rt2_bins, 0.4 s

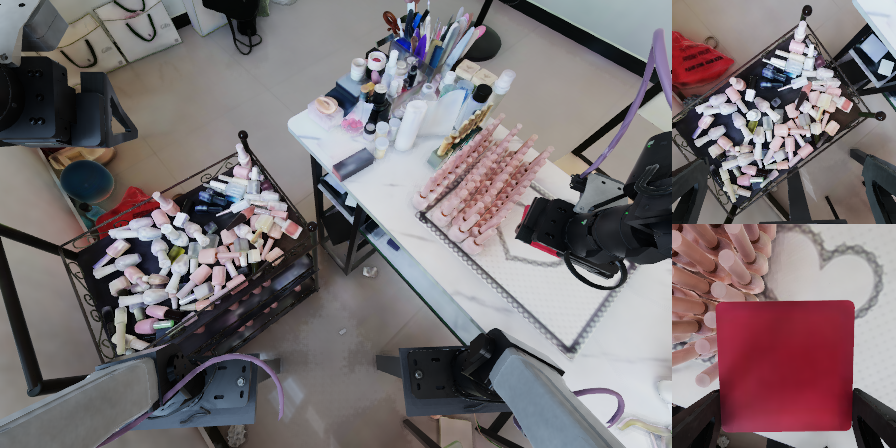R 191 -350 254, 29 -19 -94, -51 -86 1, 73. L 274 272 416, 44 -1 -90, -1 -100 1, 90. Camera 41 5 665, 41 -4 -91, -4 -100 3

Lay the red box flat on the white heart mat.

0 100 100 109 130 127 98 163 128 128 128 128 128 128 0
